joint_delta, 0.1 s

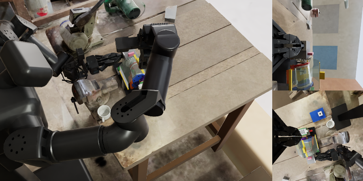R joints -114 -27 101 -76 -24 -24 83, 487 -24 284, -3 23 -97, 34 92 21, 0. L joints -30 62 -82 -104 40 -38 51, 491 219 85, 99 -13 0, -13 -99 -1, 10. Camera 103 -640 1211, 27 47 -84, 87 -49 0

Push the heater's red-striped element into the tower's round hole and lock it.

L500501501497505503498516
